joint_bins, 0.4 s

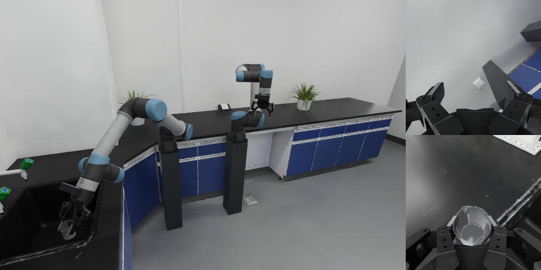R joints -222 -37 72 -169 -90 0, 762 -810 109, 52 -48 -71, -67 -74 0, 42. L joints -204 -117 116 -90 -90 19, 329 299 316, 1 -1 -100, -68 -74 0, 85. Camera 1490 -500 757, -87 29 -39, 31 95 0

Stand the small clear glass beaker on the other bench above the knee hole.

139 114 142 128 128 128 5 128 128 128 128 128 128 255
